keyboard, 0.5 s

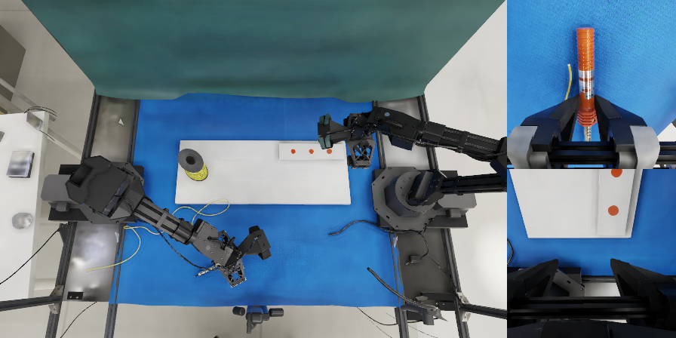R 281 858 334, 0 100 0, 1 0 100, 64. L -74 989 36, 1 100 0, 42 0 -91, 16. Camera 1010, 0 95 31, 100 0 0

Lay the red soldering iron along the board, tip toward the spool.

L> r34 x16
